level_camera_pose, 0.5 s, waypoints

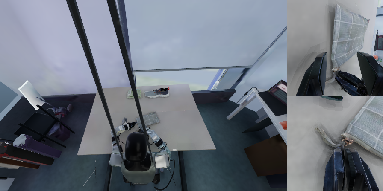R -45 1042 424, -57 70 43, 59 -1 81, 5. L -109 1012 473, 68 52 51, 52 -84 17, 39. Camera 1052, -2 77 64, 100 2 0
R489760356443570543559499581005 L473753368568552551552416517039

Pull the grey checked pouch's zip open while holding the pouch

R489755356443571542559499581000 L473753368568553551551416518038
